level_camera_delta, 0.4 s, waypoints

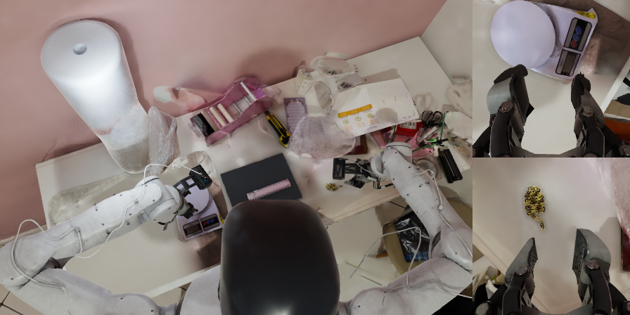R 411 1225 410, -34 94 11, 13 -7 99, 41. L -140 1117 281, 23 96 19, 61 1 -79, 45. Camera 1295, 1 93 37, 100 -1 0

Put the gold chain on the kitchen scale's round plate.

R503529491493474487499 L369474451504484494501
